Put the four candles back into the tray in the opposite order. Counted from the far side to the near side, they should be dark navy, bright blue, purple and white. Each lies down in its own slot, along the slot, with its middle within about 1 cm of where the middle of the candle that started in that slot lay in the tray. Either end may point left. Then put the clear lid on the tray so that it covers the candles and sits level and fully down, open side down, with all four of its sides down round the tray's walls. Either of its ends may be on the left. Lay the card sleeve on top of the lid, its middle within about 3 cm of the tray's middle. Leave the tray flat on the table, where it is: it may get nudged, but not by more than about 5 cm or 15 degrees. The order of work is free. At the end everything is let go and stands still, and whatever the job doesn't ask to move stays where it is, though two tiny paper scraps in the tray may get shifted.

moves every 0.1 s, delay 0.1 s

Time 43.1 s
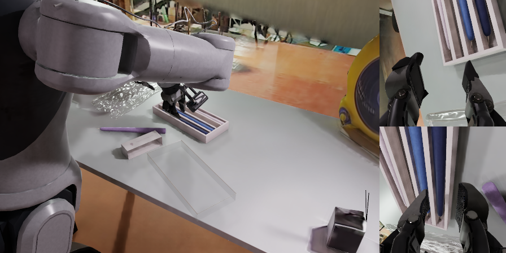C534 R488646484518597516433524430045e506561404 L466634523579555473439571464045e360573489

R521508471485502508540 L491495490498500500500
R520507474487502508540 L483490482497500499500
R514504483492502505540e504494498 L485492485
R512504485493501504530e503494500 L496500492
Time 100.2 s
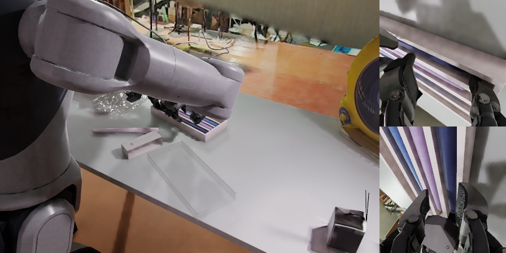C534 R488651492515589544432541440033e508571394 L472654505544581461441558556061e389566487

R499502498 Le502496501
R499502498 L502499499
R500501499
hold
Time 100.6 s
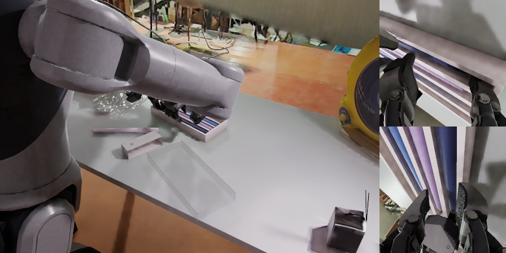C534 R488651492515589544432541440033e508571394 L472654505544581461441559556061e389565487

R500501499
R500501498
R500501498
R500502499
R500503499 L502499498499499500500
R499504498 L503499497
R499504498 L504498496
R499503498 L506497495
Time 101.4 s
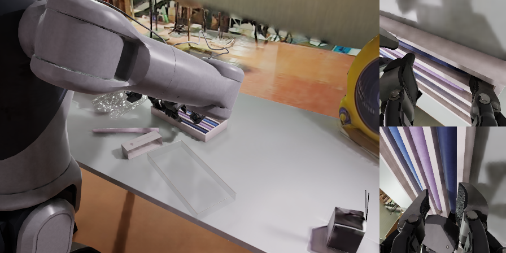C534 R488651492515589544432541440033e508571394 L472654505544581461440558555062e389565488

R500503497 L506494495
R500503497 L505491495
R499503498 L505485495
R499503498 L505481495
